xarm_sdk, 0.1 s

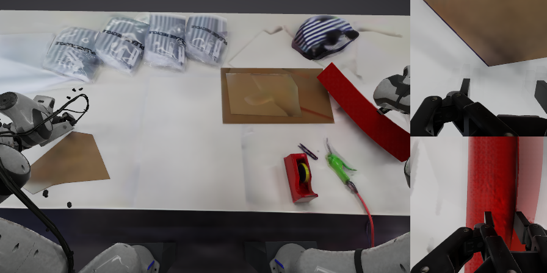R 580 -720 157, 14 -24 -96, -49 83 -28, 32. L 564 696 22, 17 12 -98, -59 81 0, 80. Camera 154 35 902, 38 0 -92, -1 -100 0
right.set_servo_cartesian([580.1, -719.8, 157.3, -163.9, -0.1, -149.7])
right.set_gripper_position(309)
left.set_servo_cartesian([564.2, 696.0, 22.4, 180.0, 12.0, -143.6])
left.set_gripper_position(771)

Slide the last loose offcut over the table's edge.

right.set_gripper_position(2)
left.set_servo_cartesian([565.5, 697.0, 21.8, 179.9, 12.1, -143.7])
left.set_gripper_position(764)
